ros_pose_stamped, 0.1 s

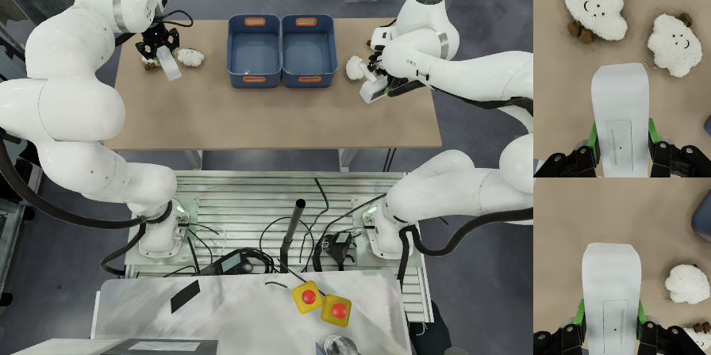R 384 -348 129, 0 0 -100, 87 50 0, 47. L 482 386 138, 1 0 -100, 48 -88 0, 47. Camera -297 24 1052, 35 1 -94, 1 -100 -1
right_pose: {position: {x: 0.3839, y: -0.3482, z: 0.1287}, orientation: {x: 0.502, y: 0.865, z: 0.001, w: 0.002}}
right_gripper: {position: 0.0472}
left_pose: {position: {x: 0.4823, y: 0.3863, z: 0.1380}, orientation: {x: 0.969, y: 0.248, z: 0.003, w: 0.001}}
left_gripper: {position: 0.0473}

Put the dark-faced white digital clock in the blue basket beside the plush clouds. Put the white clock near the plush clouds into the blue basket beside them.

right_pose: {position: {x: 0.3907, y: -0.3340, z: 0.1324}, orientation: {x: 0.513, y: 0.858, z: 0.001, w: 0.002}}
right_gripper: {position: 0.0072}
left_pose: {position: {x: 0.4977, y: 0.3598, z: 0.1434}, orientation: {x: 0.953, y: 0.303, z: -0.002, w: 0.000}}
left_gripper: {position: 0.0070}
